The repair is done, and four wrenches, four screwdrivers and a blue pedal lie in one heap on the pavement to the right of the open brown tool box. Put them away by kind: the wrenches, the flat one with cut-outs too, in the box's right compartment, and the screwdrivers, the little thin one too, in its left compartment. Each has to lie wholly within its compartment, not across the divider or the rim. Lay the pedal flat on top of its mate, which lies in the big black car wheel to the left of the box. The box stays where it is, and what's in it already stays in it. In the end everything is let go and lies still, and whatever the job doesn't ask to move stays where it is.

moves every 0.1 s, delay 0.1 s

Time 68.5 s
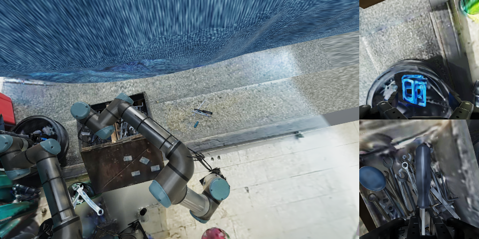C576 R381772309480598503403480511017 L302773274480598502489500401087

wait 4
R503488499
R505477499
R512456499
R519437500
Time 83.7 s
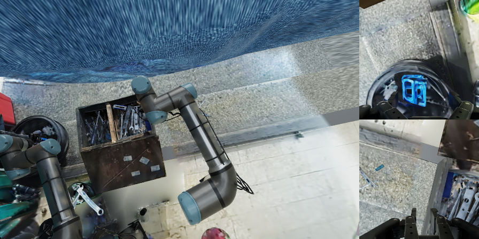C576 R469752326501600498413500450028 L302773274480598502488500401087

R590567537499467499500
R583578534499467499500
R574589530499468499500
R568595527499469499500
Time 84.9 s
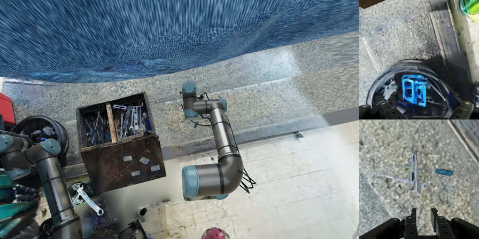C576 R519811348504600499465500406028 L302773274480598502488500401087

R512521504500497499500
R507513502
R504507501
R503505500
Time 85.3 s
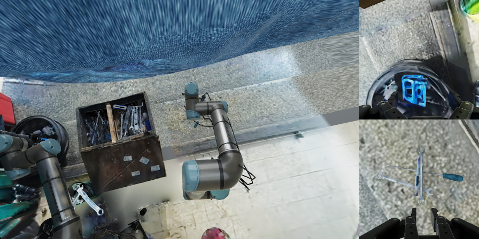C576 R521815349504600499467501406028 L302773274480598502488500401087

R502503500
R501503500
R501502500
R501502500
R501502500
R501502500
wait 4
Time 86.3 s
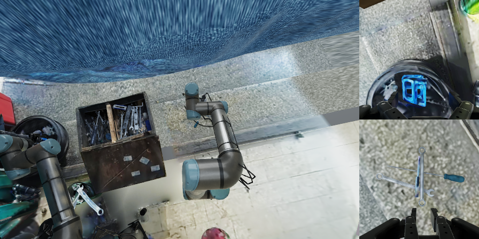C576 R522816349504600499467500406028 L302773274480598502488500401087

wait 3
R500509499
R500518499
R501535499
R502548499
R502550499
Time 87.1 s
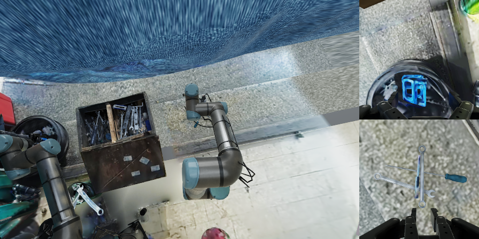C576 R522820349505600499467500406028 L302773274480598502488500401087

R502548499
R502539499
R501530499
R501522499
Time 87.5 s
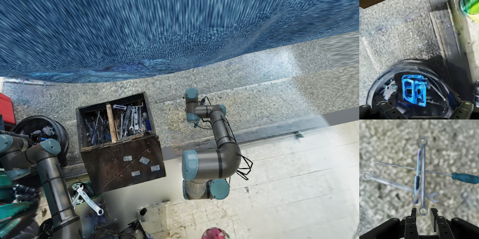C576 R523832349504600499467500406028 L302773274480598502488500401087

R500515499
R500510500
R500506500
R500503500500499501471
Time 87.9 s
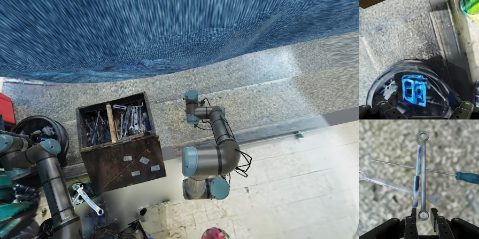C576 R523836349504600499467500406028 L302773274480598502488500401087

R500501500500499501471
R500500500500500501471
hold
R500500500500500500481
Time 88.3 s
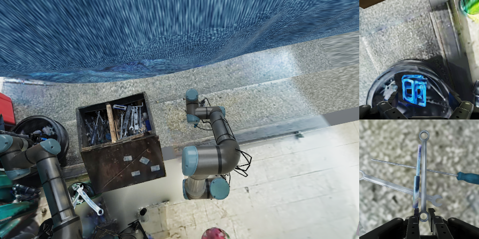C576 R523836349504600499468500405019 L302773274480598502488500401087

R500500500500500500481
R500492500500500500481
R500485500
R498469494
R496454490500500501490
R493454484501500503490
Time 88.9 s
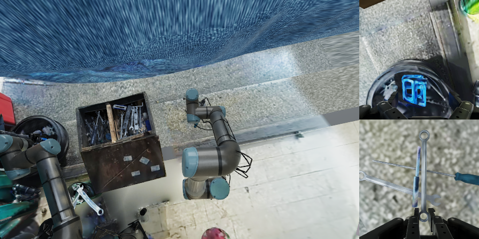C576 R523832348504600498468500405019 L302773274480598502488500401087

R491458479501500504490
R492468481502500504490
R493477482501500503490
R495486488
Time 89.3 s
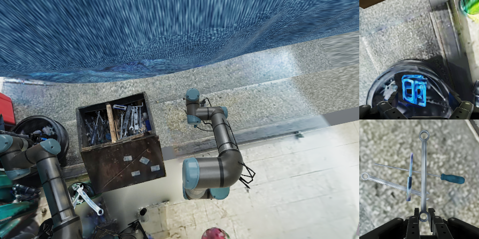C576 R521823343501600499468500405019 L302773274480598502488500401087

R497491493
R498495496
R499497498
R499498499
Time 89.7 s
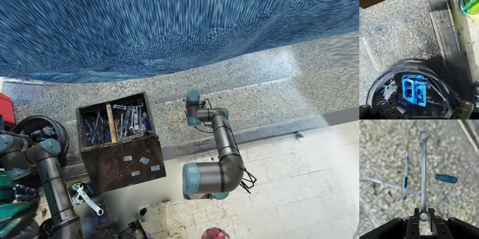C576 R521821342500600500468500405019 L302773274480598502488500401087

R499498499
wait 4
R494489499500502500490
R489479499500503500490
R479456498500507500490
R470436498501511500490
R462417497501516500490
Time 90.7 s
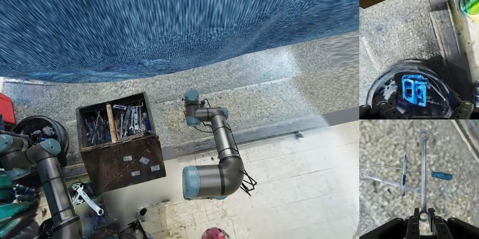C576 R518816341500600499465500406019 L302773274480598502488500401087

R457405496501521500490
R453398495500524500490
R452394494500527500490
R448394494500530500490
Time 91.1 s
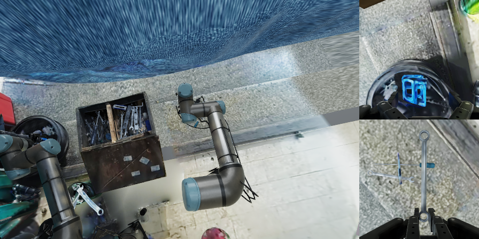C576 R508795340500600500451500413019 L302773274480598502488500401087

R445395493500531500490
R436402492500533500490
R427408491500533500490
R415423490500533500490
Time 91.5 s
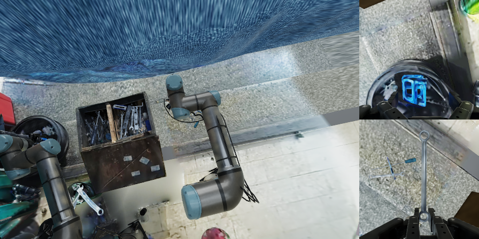C576 R495769339500600500430500428019 L302773274480598502488500401087

R406436489500533500490
R397454488500532500490
R390468487500532500490
R386483487500530500490
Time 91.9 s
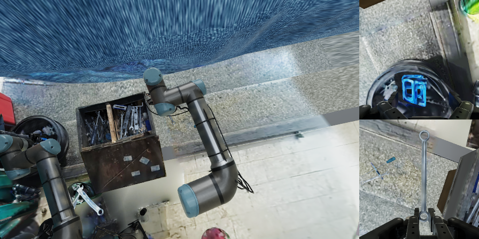C576 R473753337500600500413500450019 L302773274480598502488500401087

R383493487500528500490
R383503487500525500490
R384509487500523500490
R398524488500517500490
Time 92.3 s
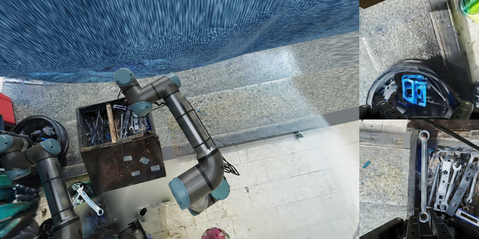C576 R445750334500600500404500472019 L302773274480598502488500401087

R411538490500512500490
R435547492500507500490
R454553495500503500490
R472547497
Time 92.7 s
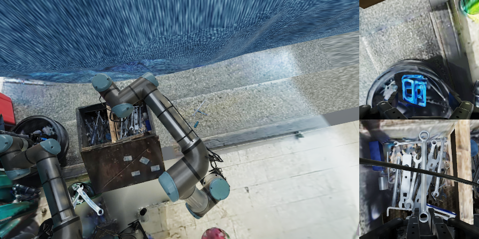C576 R423757331500600500401500484019 L302773274480598502488500401087

R485540499
R492530500500500500514
R496521500500500500511
R498514500500500500511
